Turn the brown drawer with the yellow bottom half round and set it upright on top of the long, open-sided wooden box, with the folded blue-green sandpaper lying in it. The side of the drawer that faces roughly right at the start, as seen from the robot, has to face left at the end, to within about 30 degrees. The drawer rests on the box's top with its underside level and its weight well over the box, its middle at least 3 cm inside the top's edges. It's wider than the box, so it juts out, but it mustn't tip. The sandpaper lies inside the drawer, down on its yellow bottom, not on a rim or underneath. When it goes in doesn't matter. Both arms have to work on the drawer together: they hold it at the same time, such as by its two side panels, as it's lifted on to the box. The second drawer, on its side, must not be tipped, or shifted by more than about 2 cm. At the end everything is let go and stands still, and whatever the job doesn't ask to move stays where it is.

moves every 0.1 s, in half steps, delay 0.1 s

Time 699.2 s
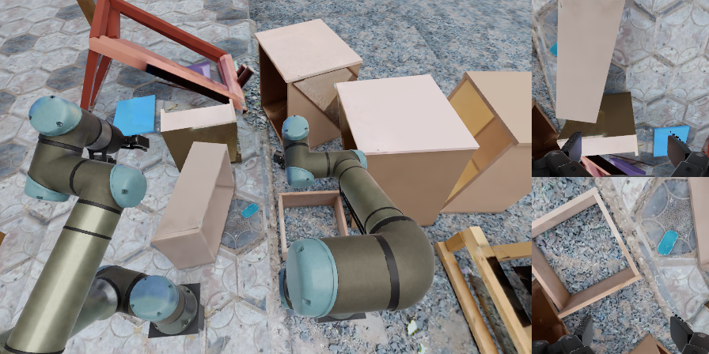C556 R520723407504598521410495542080 L397659385496588548400499494087

R418624524485528507495
R416626522485528507493
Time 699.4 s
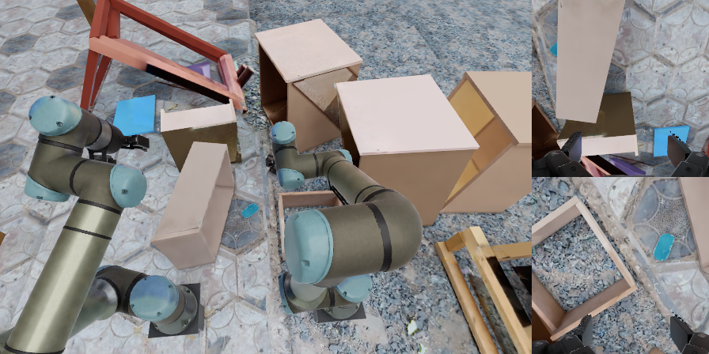C556 R513735409504599516414495551077 L397659385496588548400499494087

R415626524485528507500
R416628522487530505500
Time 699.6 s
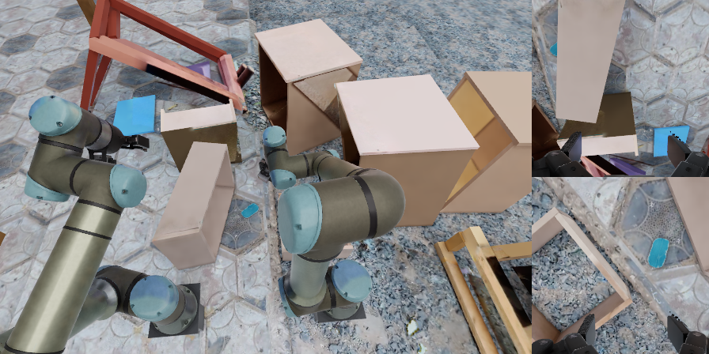C556 R505746411503599511419496558074 L397659385496588548400499494087

R421628523487530505500
R426630519487528505500
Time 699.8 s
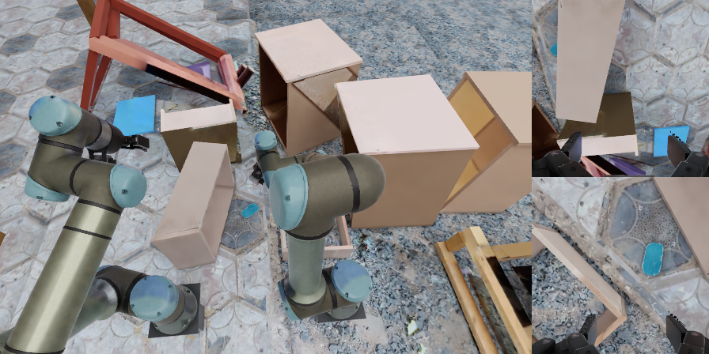C556 R498758413502600507425498566072 L397659385496588548400499494087

R431630518487526505500
R440622517492516504500
